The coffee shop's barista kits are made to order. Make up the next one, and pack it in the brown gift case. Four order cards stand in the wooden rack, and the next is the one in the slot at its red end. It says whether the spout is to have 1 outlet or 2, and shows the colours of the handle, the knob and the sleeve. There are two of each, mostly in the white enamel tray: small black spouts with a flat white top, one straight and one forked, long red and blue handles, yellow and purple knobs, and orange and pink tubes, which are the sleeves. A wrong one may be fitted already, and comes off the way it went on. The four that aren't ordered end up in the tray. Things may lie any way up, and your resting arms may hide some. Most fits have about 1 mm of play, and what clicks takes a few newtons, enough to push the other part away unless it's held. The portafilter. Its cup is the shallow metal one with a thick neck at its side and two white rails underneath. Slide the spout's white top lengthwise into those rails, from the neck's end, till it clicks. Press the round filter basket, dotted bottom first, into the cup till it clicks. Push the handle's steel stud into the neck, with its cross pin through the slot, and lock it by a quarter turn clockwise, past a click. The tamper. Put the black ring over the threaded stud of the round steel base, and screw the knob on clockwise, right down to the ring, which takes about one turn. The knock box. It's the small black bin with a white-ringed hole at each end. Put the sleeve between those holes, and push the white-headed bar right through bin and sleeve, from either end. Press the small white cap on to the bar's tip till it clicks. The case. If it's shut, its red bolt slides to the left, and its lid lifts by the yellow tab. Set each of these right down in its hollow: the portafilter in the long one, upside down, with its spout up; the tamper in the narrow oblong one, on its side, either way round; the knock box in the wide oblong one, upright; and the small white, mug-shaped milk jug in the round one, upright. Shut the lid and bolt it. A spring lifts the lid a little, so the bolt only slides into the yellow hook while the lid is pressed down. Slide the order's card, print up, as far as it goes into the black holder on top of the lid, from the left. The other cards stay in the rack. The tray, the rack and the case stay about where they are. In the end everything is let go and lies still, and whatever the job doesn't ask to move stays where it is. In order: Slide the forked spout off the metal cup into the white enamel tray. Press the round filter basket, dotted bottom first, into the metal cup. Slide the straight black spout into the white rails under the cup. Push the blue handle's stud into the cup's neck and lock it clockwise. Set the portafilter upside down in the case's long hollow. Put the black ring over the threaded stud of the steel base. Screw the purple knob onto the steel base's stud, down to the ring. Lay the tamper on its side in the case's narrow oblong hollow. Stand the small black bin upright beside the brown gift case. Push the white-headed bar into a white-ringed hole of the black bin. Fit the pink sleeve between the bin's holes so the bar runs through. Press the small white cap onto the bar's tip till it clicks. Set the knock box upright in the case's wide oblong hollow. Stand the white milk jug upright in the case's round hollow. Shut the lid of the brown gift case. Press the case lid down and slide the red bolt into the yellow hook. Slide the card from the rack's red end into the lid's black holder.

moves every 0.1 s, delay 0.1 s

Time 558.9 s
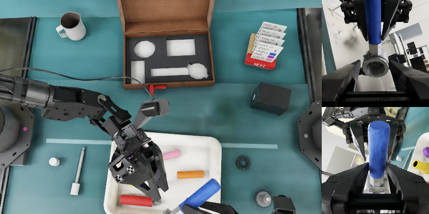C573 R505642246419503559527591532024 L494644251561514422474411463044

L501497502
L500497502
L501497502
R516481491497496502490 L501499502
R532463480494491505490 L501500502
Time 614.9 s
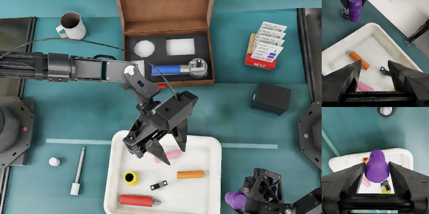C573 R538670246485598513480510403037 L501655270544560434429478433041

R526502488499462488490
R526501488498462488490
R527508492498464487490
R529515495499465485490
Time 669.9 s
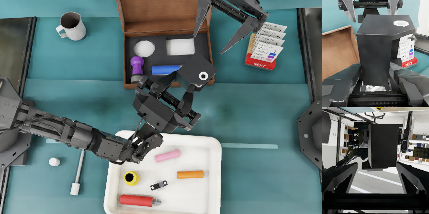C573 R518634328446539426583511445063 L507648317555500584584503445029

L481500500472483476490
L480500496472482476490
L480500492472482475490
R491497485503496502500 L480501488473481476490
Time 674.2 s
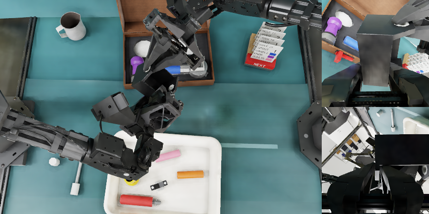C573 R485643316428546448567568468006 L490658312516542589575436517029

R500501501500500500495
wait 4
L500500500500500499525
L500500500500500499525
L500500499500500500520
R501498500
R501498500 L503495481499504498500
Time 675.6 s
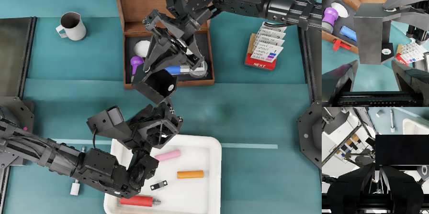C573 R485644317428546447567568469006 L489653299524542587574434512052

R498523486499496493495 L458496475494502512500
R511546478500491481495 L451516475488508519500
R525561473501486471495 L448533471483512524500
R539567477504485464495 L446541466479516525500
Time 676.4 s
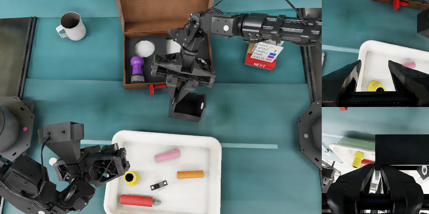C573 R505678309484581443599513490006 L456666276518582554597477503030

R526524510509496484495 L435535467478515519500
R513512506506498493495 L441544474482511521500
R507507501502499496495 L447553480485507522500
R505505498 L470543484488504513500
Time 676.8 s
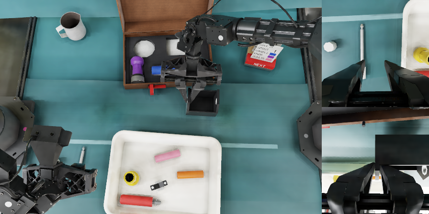C573 R511683312495586449600502494006 L437678265506595530599497489030

R504505496 L490530485490502504500
R504505497 L497519492495500501500
R504505497 L496514498
R504505497 L494512502501499504500
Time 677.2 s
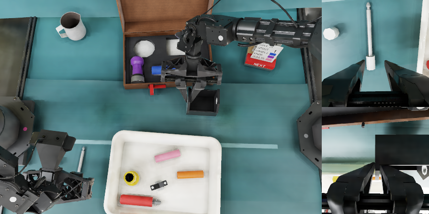C573 R511683312496586449600501494006 L436682261507598520599496487030

R503503497 L493512504502499504500
R502502498 L493511504502499504500
L493511504502499504500
L494508503501499503500
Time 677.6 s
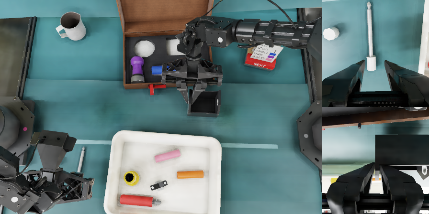C573 R512684311497586449600500494006 L435684261505598521599498487030

L496505501
L499503501
L500501500
hold
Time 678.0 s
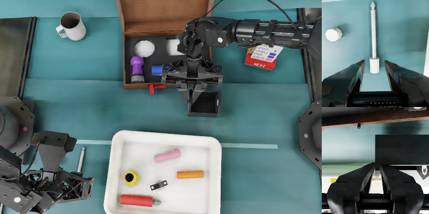C573 R512684311497586449600500494006 L434685261503598521599499487030

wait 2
R501504499500500499495
R503509498499500498495
R502510499
R499509501501500501495
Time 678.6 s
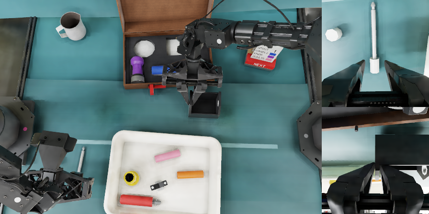C573 R512686311499586448600497494006 L434685261503598521599499487030

R498505502
R498503502
hold
hold
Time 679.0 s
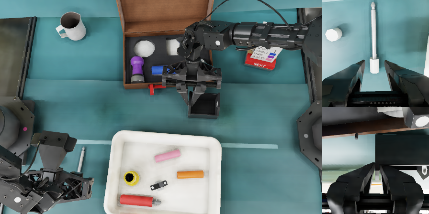C573 R512688311498586449600498493006 L434685261503598521599499487030

hold
hold
hold
hold
hold
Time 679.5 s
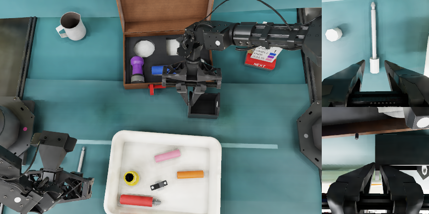C573 R512688311498586449600499494006 L434685261503598521599499487030

R499500501500500501515
R499500501500500501515
R499499500500500500512
hold
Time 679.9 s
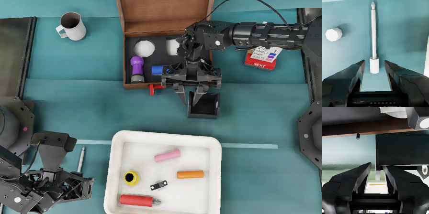C573 R512688311497586449600499494020 L434685261503598521599499487030

R494488512502502503500
R489476524504503507500
R490463530504503507500
R495454533503503504500
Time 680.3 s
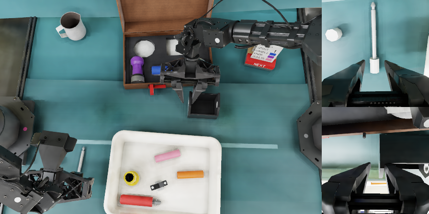C573 R510684315494587451600502493020 L434685261503598521599499488030

R504460521501500500500
R511470508498498496500
R508480502499499497500
R503485503
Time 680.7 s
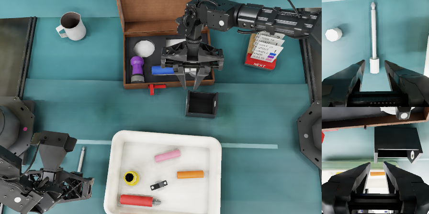C573 R512676318499585448600498495020 L434685261503598521599499488030

R499488504
R498489505
R498489505
R498489505
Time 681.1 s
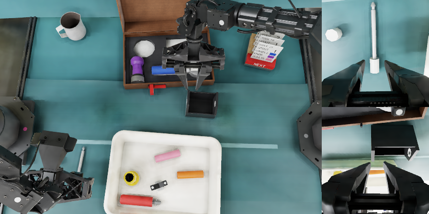C573 R512675319499586449600498495020 L434685261503598521599499488030

R499491504
R500495502
R500498502
hold
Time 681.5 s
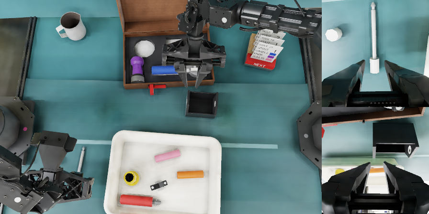C573 R512673319498586450600499494020 L434685261503598521599499488030

hold
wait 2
L494510509503498504500
L488521517505497507500
L491527516504498505500
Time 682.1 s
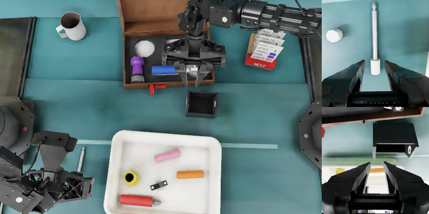C573 R512673319498586450600499494020 L433688263500597524599503489030

L498528510501500501500
L503522502498501498500
L505516500497500497500
L504509500498500498500
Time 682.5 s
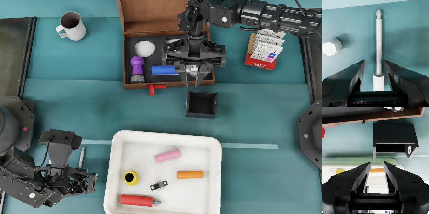C573 R512673319498586450600499494020 L434696265501597522599502488030

L502505499499500498500
L500503500
L499502501
L498502501
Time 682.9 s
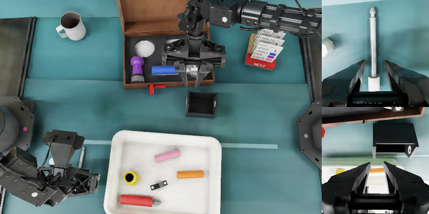C573 R512673319498586450600499494020 L435696264503598521599499488030

L497502502
L497502502500500501471
L497502502500500501471
L498501501500500500485
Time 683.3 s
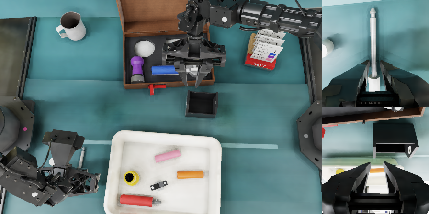C573 R512673319498586450600499494020 L435697264503598521599500488007

L498501501500500500495
L498501501500500501495
L498501501500500501495
L498501501
hold
L498501501
hold
R493498495500497502516 L507486495497501495495
R485496490500494505516 L516470489494501491495
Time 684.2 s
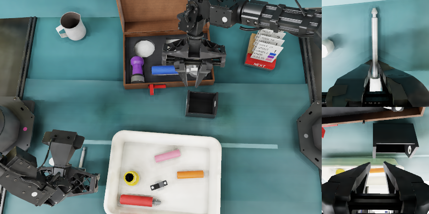C573 R512673320497586450600500494027 L435696264503598521599499488007

R474490480496486514509 L511469496499505495495
R465485469493479521500 L503475506505508502495
R462483463491477525500 L510480512510519502495
R462483462491477526500 L521482513512529498495
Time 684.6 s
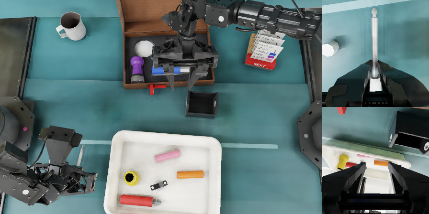C573 R502666313488582444596524514035 L435689267504597525597502477007

R463481462491477527500 L530481512513534496495
R464479463492478528500 L533480511513535495495
R466477462492479529500 L534479509514535496495
R467476462493479530500 L534477507515535496495
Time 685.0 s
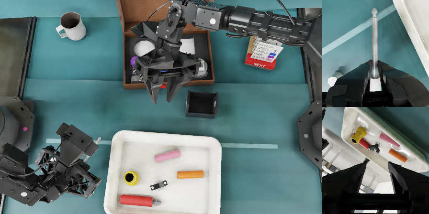C573 R490657301478570433575557534035 L443686273518591536578509438006

R469474462493480530500 L535475506516534497495
R470472461493481531500 L535474504517534497495
R475474470494485529500 L535473503518534497495
R481476478494488527500 L535472501519533497495
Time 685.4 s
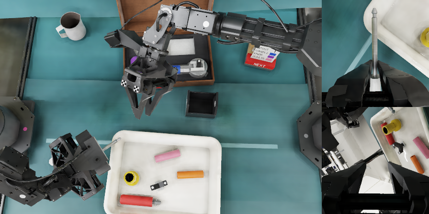C573 R481646290470556423539581544035 L452680277533583545546527415006

R488487488495493516500 L535470499520532497495
R493496494497497507500 L534469497521532498495
R496502496498498502500 L534467496522531498495
R497504496 L534466494523530498495
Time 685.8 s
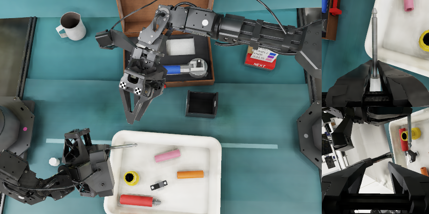C573 R479642288467549420525587543035 L462673280550572549510552415006

R497504496 L532465492524529498495
R497504496 L532464490525529498495
R498502497 L531463488526528498495
R499501497 L530462487526527498495
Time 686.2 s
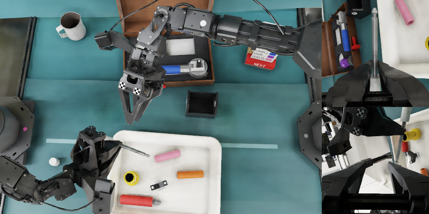C573 R478643288467548419525587542035 L470665280565558550479576438006

R499501497 L528462485527526498495
L527461484528525497495
L525462483527523497495
L522463483526521497495
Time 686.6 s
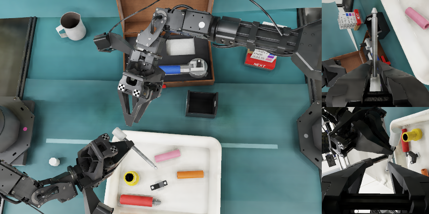C573 R478643287468548419524587542035 L478656277578543546463590479006

L515472486515513496495
L510479489504506495495
L507484491499502495495
L506485491498501495495
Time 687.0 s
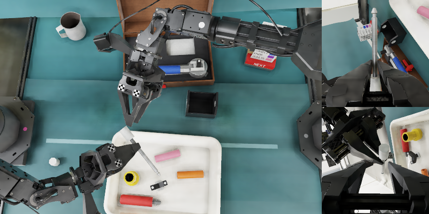C573 R478643287467548419524587542035 L480653276582537544461592496006

L506485491498501496495
L505486491498501496495
L504490494498501497495
L502493497498501497495
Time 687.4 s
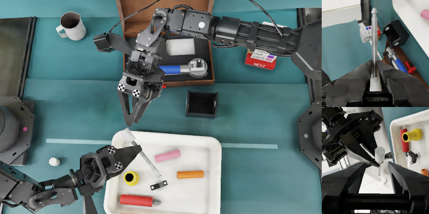C573 R478643287467548419524587542035 L482651274583535543463593496006

L501495499
L500496499
L500498500
hold
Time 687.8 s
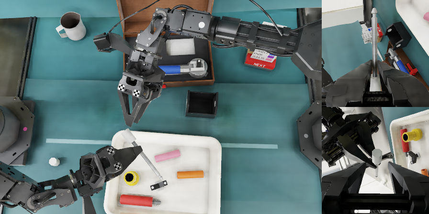C573 R478643287467548419524587542035 L482649274584534542464593495006

hold
hold
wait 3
R503505489499499498500
R505510477499497497500
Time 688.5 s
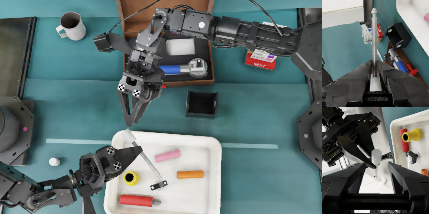C573 R478643287468548418524588542035 L482649273584534541465593495006

R499513474498499498500
R492512476498501501500
R491509487499503502500
R493509494500503500500
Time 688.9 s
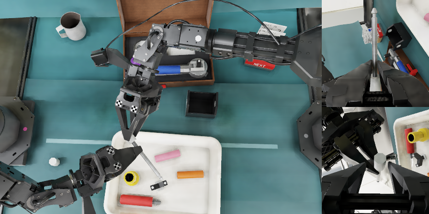C573 R476646279467546418523588541035 L482649273584534541465593495006

R496508498
R498507499500501499500
R500505499
R500504498
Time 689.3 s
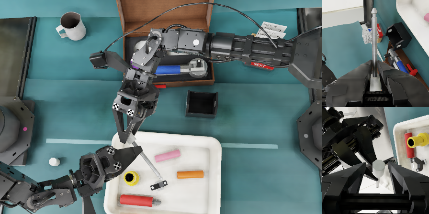C573 R474647279465546418524588540035 L482649273584534541465593495006

R501503498
R501503498
R501503498500500499465
R501503499500500499465
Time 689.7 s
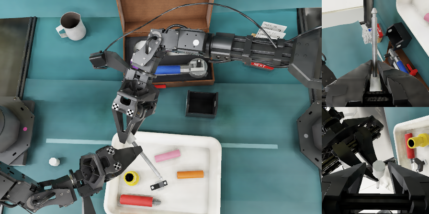C573 R474647279465547419524588540022 L482649273584534541465593495006

R501502499500500499479
R501502500500500500484
R501502499500500500484
R501501499500500500484
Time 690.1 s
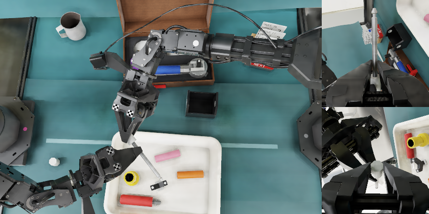C573 R474648278465546418524588540017 L482649273585534541465593494006

hold
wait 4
L500500501501499501515
L500500501501499500515
L500500500501500500511
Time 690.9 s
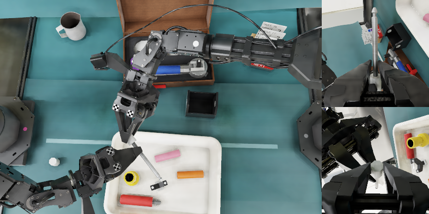C573 R475649278466547419525588540017 L482649274584534542465593495019

R499496500 L501501498
R499496500 L493495485498504499500
R499496501 L485488472497508498500
R499496501 L475483470497507498500
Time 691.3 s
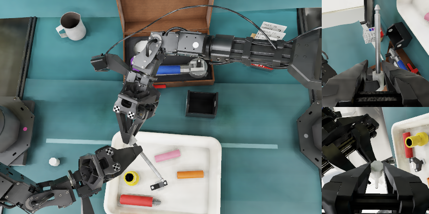C573 R475649278466547419525588541017 L480647270586533539466594495020

R498496501 L468485474498505499500
R507496514500504498490 L473493495501498501500
R517495526500507495490 L480501511503492503500
R536506536501511483490 L489503514502493503500
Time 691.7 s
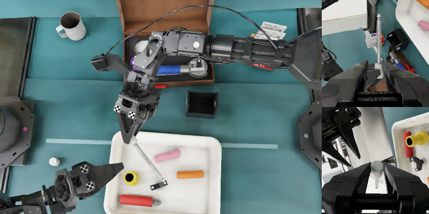C573 R477648280466547419527588540017 L472644266586533539466594495020

R549518543502513472490 L494502508501497502500
R558525540503514466490 L504503510502496503519
R561527537504514464490 L512504516503494504519
R564525532504514465490 L514514520510495515510
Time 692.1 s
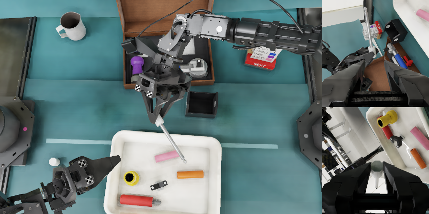C573 R495655293473561426563570534017 L472645269582535544462593496038

R567524530504514465490 L513522520516498525500
R569521528504515465490 L510527517517502532500
R571521526504516464490 L510528515515505534500
R572518522505516465490 L509529513511508534500
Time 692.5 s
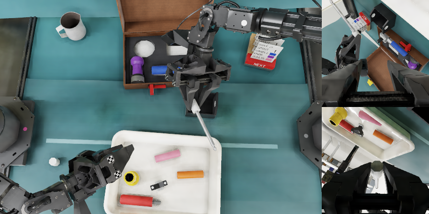C573 R517661302489572432591536523017 L476654276567552553432571517039

R573516519506516465490 L510529512509510535500
R574512515505518465490 L511528509507513534500
R574509512505520466490 L511528507505515533500
R572505505503522467490 L513527504501519531500
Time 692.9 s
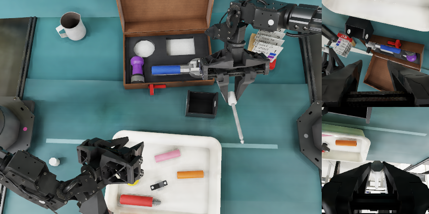C573 R541664306505578437600496503017 L478664280548571552413531538039

R570501500501523468490 L514525503498521530500
R566499492500524468490 L518522502496524527500
R563499486499525468490 L520521501494526525500
R549500487499522470490 L523520500492529521500
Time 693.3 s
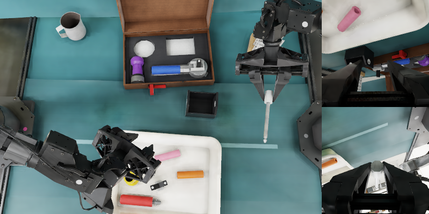C573 R562663304513575436589462475017 L483673282531587538424499564039

R536502489498517471490 L525518500490531518500
R521504494498510480490 L519526491489534516500
R513504497498504488490 L512533483489536515500
R517509497495508491490 L511522479491528506500
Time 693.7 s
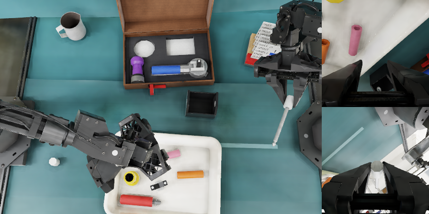C573 R570662302519572433576446464017 L489683280521596517461492592039

R524514495493515490490 L515507480492518498500
R517522495493525492490 L513498487494509495500
R505529493495532495490 L508496493496503496500
R497530493496535496490 L504497498
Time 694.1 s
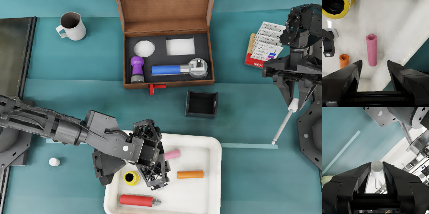C573 R573667301504567426564441450017 L492686276524597508475498597039

R495530494496536495490 L503497499
R490525499497531496490 L502497499
R484520503500525498490 L502497499
R490513502499515497490 L502497499
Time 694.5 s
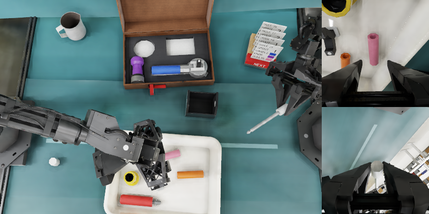C573 R567675301476568431542443430017 L492686275524597507475499597039

R498509499498507496490 L501497499
R512511492493510494490 L501497500
R521514488489516492490 L501497500
R516523494491527493490 L501498500
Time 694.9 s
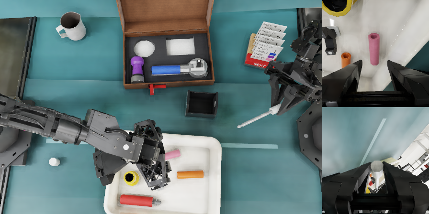C573 R568677301469567433533441426017 L492686275524597506475500597039

R507529500494535493490
R497529509500533494490
R493525515503527495490
R496517508501516496490 L501498499
